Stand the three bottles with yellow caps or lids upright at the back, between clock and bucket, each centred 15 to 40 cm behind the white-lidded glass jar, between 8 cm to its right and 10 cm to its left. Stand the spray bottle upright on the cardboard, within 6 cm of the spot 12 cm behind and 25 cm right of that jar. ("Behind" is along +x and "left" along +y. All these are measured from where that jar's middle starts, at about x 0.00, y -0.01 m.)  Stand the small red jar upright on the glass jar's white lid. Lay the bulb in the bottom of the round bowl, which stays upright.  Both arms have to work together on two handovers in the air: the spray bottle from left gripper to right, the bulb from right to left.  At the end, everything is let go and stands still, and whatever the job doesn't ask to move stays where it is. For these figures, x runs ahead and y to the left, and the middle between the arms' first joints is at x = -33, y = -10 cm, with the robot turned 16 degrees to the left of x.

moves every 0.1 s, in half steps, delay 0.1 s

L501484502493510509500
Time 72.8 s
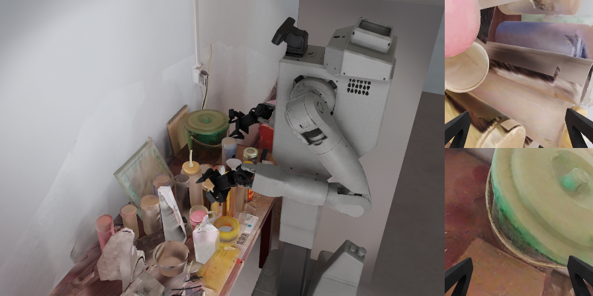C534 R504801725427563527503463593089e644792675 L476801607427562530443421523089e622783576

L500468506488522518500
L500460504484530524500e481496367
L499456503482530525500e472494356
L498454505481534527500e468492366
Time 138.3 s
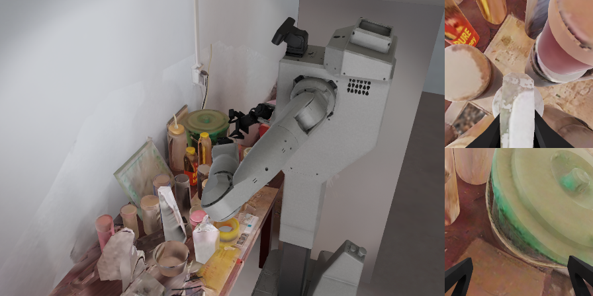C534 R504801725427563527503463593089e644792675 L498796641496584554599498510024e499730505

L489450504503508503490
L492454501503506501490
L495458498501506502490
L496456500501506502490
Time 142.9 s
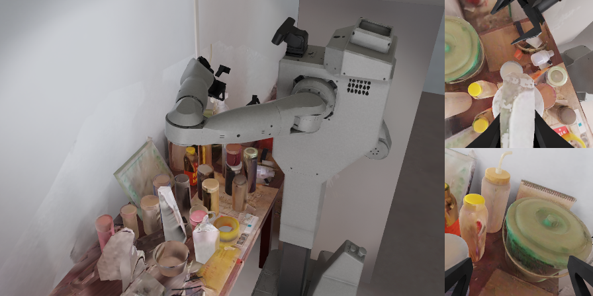C534 R518774712407531519512477597089e663779652 L495729672538583541573500432024e467687542

R515454473487494510500 L524522566500520500490
R511460474486496508500 L527526562498520501490e478524586
R509460475486496508500 L527526562498520501490e481530587
R508466477487496505500e516490509 L529526562499520498490
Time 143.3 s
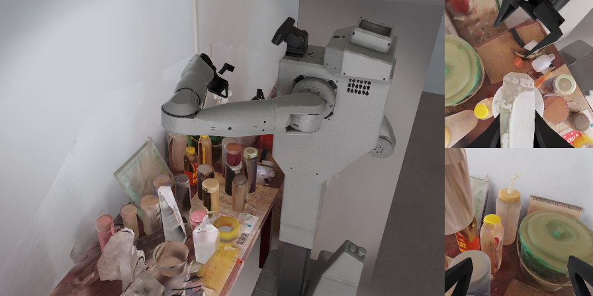C534 R520764706404525512509489599089e667776652 L500733686543584535562501421024e462688559

R508474482491496504500e521492520 L527528552497518497490
R506482487494496502500 L520516539498512501490
R504486488494496502500 L515512533500510500490e496524545
R504486488 L515512526500510500490e498528538
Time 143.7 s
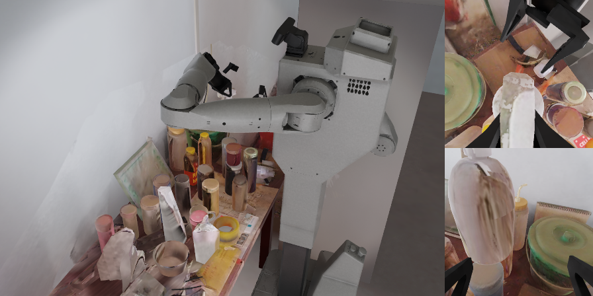C534 R522759704403523508507495600089e669775653 L505736695547584529553500415024e460692572

R504488488496498501500e511496511 L512516523499506498490
R503490490494498500500e510496515 L507516519498504501490
R502496495 L507506512
R501494497 L509504512500504500490e500516517
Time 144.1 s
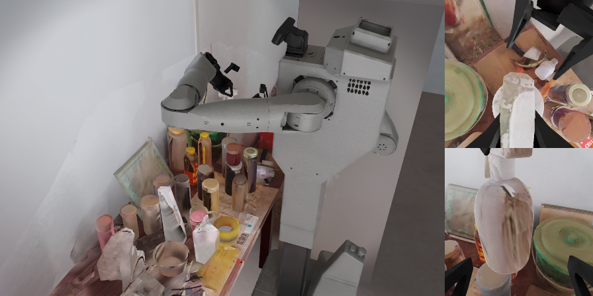C534 R522758702403523506506498600089e670775654 L505738698548583528551500414024e460694576

R500492496498500501500 L507506512500506500490e500520517
R502490495496500501500 L506508515
R501490493e507496508 L508512514498504501490
R501494493496498501500e509496512 L508508510
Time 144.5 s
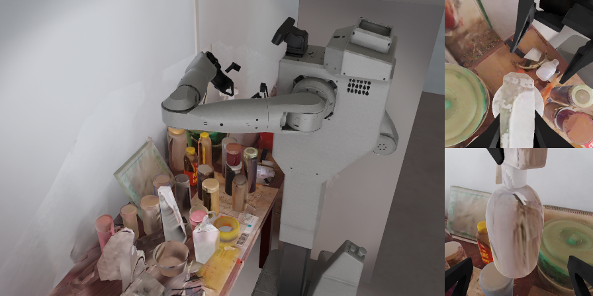C534 R522756701403522506506500600089e670774654 L507739700549583526548500412024e460697579

R500498496 L505504507
Le501512504
Le501512502
hold
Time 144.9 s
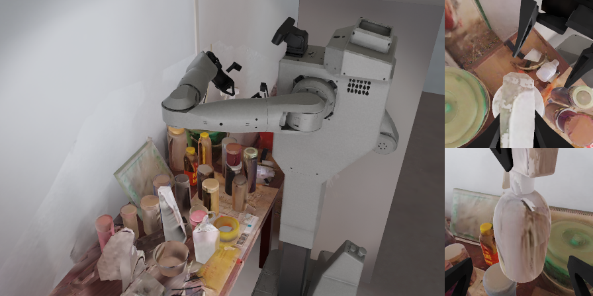C534 R522756700403522505505501600089e671774655 L507739701548584526547500411024e460697581

L500506500
hold
hold
hold
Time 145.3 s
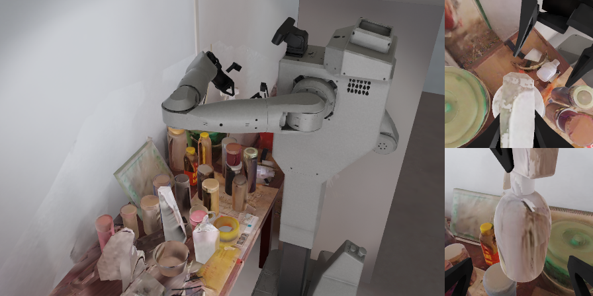C534 R522756700403522504505501600089e670775656 L507739701548584526547500412024e460698581

hold
R484500502
R465502505502502499500
R450502509
R449502507
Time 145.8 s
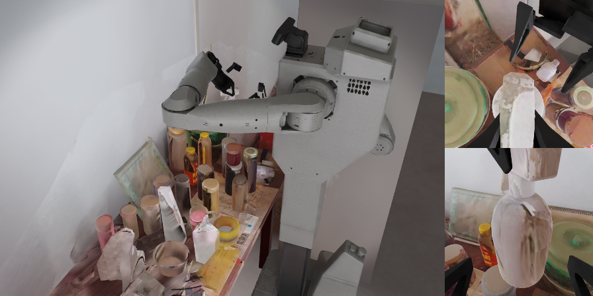C534 R519756701403523505505501600089e667778657 L507739701548584525547500412024e460698581

R457504506
R465504503
R473504502e475520523
R477504503e480514521
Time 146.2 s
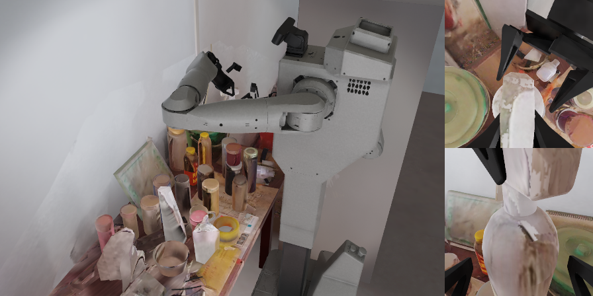C534 R511757702403522505505500600089e658784660 L507739701548584525547500412024e460698581

R481504501
R486502501
R487502499
R485504500
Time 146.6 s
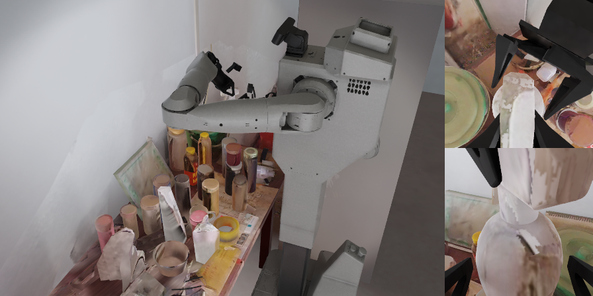C534 R508758702403522505505500600089e655786663 L507739701548584525547500412024e460698581

R483504500
R488502503
R494500500500500500467
R498500501500500500467
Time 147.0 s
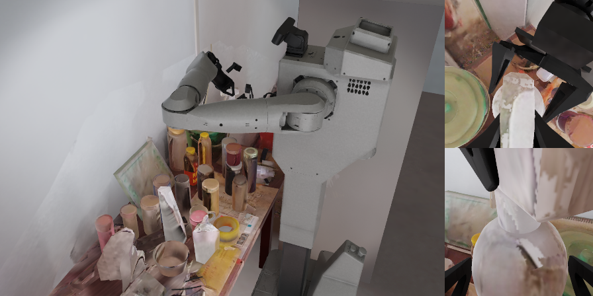C534 R506758702403522505505500600083e653787664 L507739701548584525547500412024e460698581

R499500498500500500480
R500500500500500500485
R500500500500500500486
R500500500500500500486
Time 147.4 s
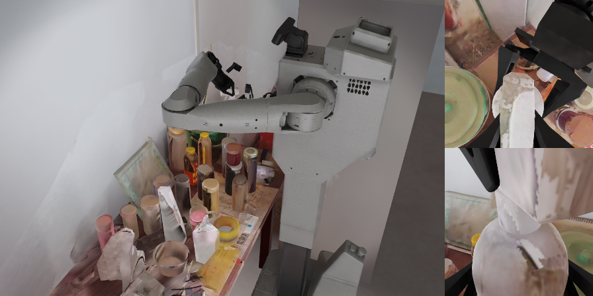C534 R505758702403522505505500600071e653787664 L507739701548584526547500412024e460698581

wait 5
L499500498500500500533
L499500498500500500533
L499502498500500500525
R499492498 L501506497499502498505
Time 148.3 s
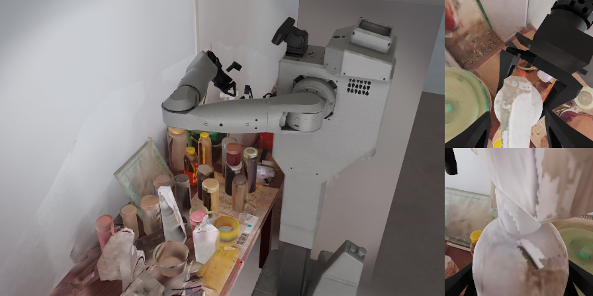C534 R505760702403524505505500600071e653787664 L507738702548584526547501412056e460698581

R499492498
R500494500
hold
L497488499
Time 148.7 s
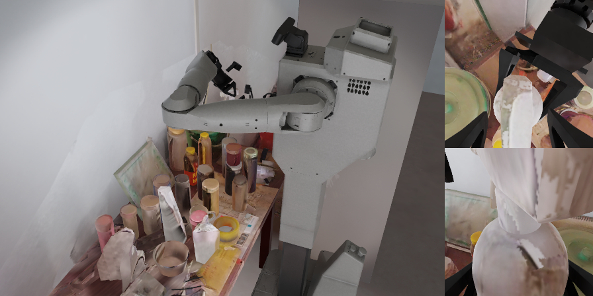C534 R505759702403523505505500600071e653787664 L507738702549583526546500411056e460698581

L497474497
R507500512500504500490 L492456497
R513502523500510500490 L488442498
R525514540500516500490 L486440497
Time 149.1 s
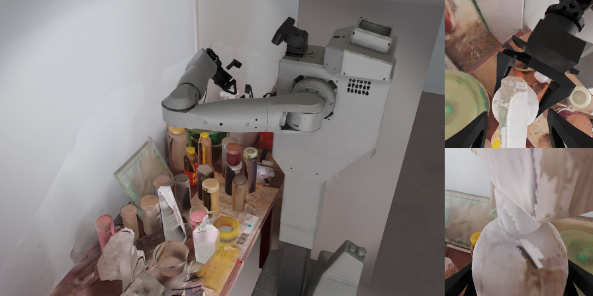C534 R506759703403523506506500600071e653787663 L507734701550583524545499411056e460696581

R532528548500518500490 L485446495
R536542552499520498490 L487456494
R536550548499520496490e537474479 L488462496
R533556540497518499490e537474485 L493478499
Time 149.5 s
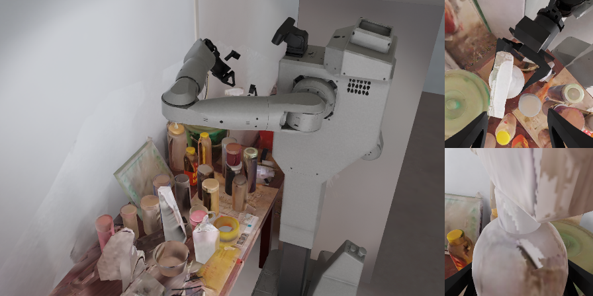C534 R513765714405522520521500598071e658783657 L505723700550583525545500411056e460690580

R532560537499514498490 L496490500
R529568534499514496490
R525568531499516498490
R519568527499514498490e519486493
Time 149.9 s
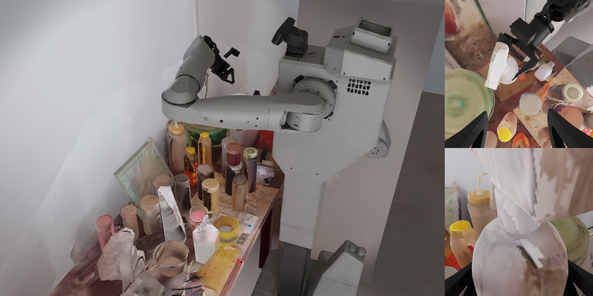C534 R517774720407522529529500596071e663780654 L505722700549583525546500411056e460689580

R518570529499514498490e517490504
R514572529499512498490
R509570529499512498490
R508570531499514498490
